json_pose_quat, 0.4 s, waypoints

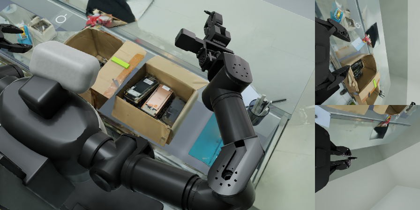R 570 -196 491, 85 49 -20, 37 -27 89, 9. L 269 443 275, 73 -32 -60, -39 -92 1, 92. Camera -163 -460 1216, 42 27 -87, 54 -84 0
{"right": {"position": [0.570, -0.196, 0.491], "rotation": [0.191, 0.521, 0.574, 0.603], "gripper": 0.009}, "left": {"position": [0.269, 0.443, 0.275], "rotation": [0.094, 0.877, -0.174, 0.438], "gripper": 0.092}}

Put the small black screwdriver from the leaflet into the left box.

{"right": {"position": [0.579, -0.056, 0.461], "rotation": [0.213, 0.282, 0.712, 0.607], "gripper": 0.000}}
